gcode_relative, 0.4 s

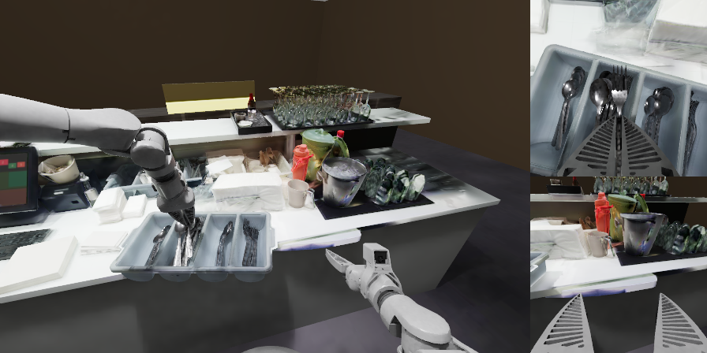R 363 -241 104, 90 0 -43, 0 -100 0, 119. L 446 290 161, 30 0 -95, 24 -97 7, 6. Base. Camera -116 23 662, 87 0 -50, 0 -100 0

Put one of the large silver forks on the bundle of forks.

T1 G91 G1 X0.0 Y0.0 Z0.0 A0.0 B0.0 C0.0 S118.8
T2 G91 G1 X6.8 Y-86.4 Z4.0 A-5.2 B2.4 C-7.2 S0.0
